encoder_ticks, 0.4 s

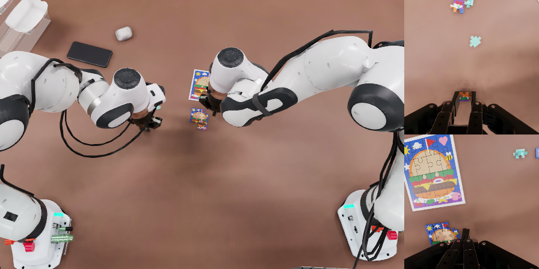R joints 33 29 18 -120 -9 151 75, 358 -47 35, 0 8 -100, -31 -95 -8, 0. L joints -29 16 -17 -145 11 160 -37, 314 198 25, 0 0 -100, -29 -96 0, 19. Camera -187 17 1302, 34 -1 -94, -3 -100 0
2424,2381,2251,684,1948,3764,2907,0,1721,2230,1854,396,2172,3864,1624,19

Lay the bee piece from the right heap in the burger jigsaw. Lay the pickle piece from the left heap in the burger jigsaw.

2371,2327,2278,573,2215,3889,3092,0,1653,2288,1859,508,2183,3807,1561,19
